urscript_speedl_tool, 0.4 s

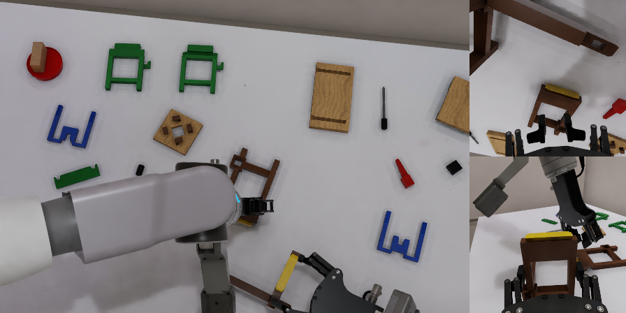R 77 916 138, -90 0 44, 44 0 90, 66. L 8 935 253, 18 95 26, -98 18 3, 23. Camera 993, 0 94 34, 100 0 0

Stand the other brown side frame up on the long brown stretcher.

speedl(in_tool([0.000, 0.000, 0.000, 0.00, 0.00, 0.00]), a=5) # right
rq_move(165) # right
speedl(in_tool([-0.055, -0.012, 0.037, -0.07, -0.47, 0.78]), a=5) # left
rq_move(175) # left
